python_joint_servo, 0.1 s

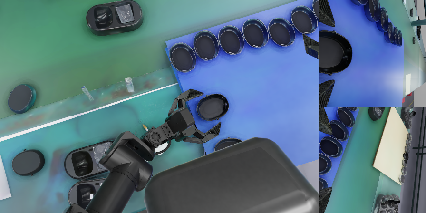R joints 15 -8 -41 -109 13 26 67, 378 -441 228, 76 31 -58, 37 -93 -1, 95. L joints -9 8 -53 -55 -4 -16 -24, 265 -170 42, 19 -88 -43, -98 -21 0, 95. Camera 147 43 1168, 15 -5 -99, -31 -95 0
right.servo_j([0.259, -0.138, -0.710, -1.906, 0.221, 0.463, 1.162])
right.gripper.move(0.095)
left.servo_j([-0.151, 0.148, -0.921, -0.960, -0.062, -0.286, -0.426])
left.gripper.move(0.095)

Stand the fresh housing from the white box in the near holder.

left.servo_j([-0.146, 0.150, -0.922, -0.972, -0.062, -0.279, -0.426])
